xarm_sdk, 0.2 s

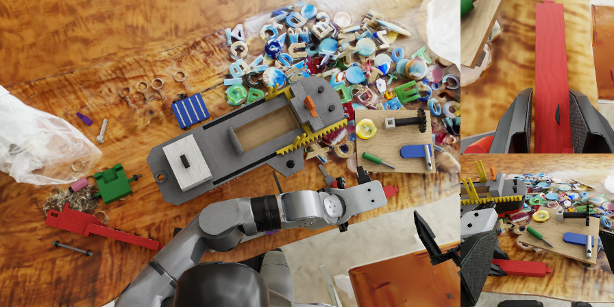R 194 -352 165, 89 37 -25, 37 -93 -3, 82. L 220 -260 17, 21 -62 -75, -95 -31 -1, 23. Camera 117 -2 846, 23 1 -97, 4 -100 0
right.set_servo_cartesian([193.6, -351.7, 165.0, -172.5, -75.3, 14.8])
right.set_gripper_position(850)
left.set_servo_cartesian([219.7, -260.3, 16.6, -179.3, -41.2, -72.3])
left.set_gripper_position(241)

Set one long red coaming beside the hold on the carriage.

right.set_servo_cartesian([193.6, -351.6, 164.9, -172.5, -75.2, 14.8])
left.set_servo_cartesian([218.3, -260.7, 17.2, -180.0, -41.0, -71.8])
left.set_gripper_position(0)
